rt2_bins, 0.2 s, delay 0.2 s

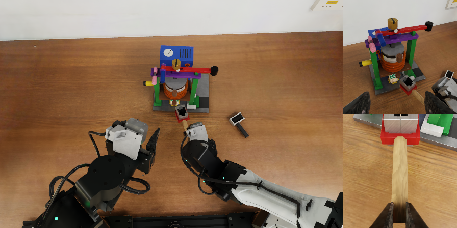R 259 -49 71, 69 19 -70, 27 -96 -1, 13. L 234 81 288, 84 -42 -34, -43 -90 5, 55. Camera 70 30 787, 37 -2 -93, -3 -100 1

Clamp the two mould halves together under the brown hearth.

0 132 129 128 128 128 128 255 128 128 128 128 127 129 114
